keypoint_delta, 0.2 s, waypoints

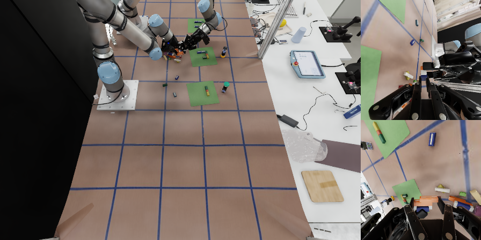R 5 937 1042, 49 86 9, -85 45 28, 63. L 23 929 1070, -75 46 -47, -49 -87 -6, 15. Camera 1033, 0 88 47, 100 0 0

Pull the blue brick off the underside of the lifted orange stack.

R500500500496502501504498499 L507497515502504501498496500
